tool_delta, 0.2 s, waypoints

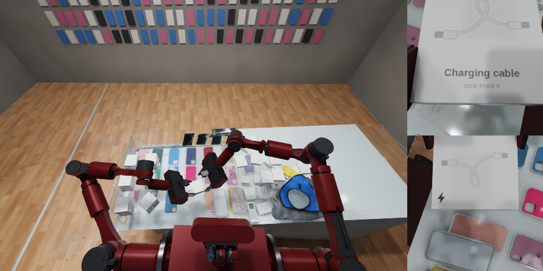R -13 867 415, -47 87 -16, -34 -1 94, 92. L -83 900 393, 63 74 24, 34 1 -94, 67. Camera 1017, -1 76 65, 100 2 0

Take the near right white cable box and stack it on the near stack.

R500500500500500500499 L482491479502504492483
